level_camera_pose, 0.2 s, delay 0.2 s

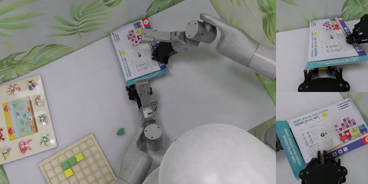R 66 1073 425, -52 86 3, 1 -2 100, 8. L -4 1103 327, -23 44 87, 97 -1 25, 24. Camera 1124, 0 97 26, 100 0 0
R517768356448586503501498600008 L499776332477544587597499525024

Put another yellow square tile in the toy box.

R517770355449586501501499600010 L498776335477542588597500525013
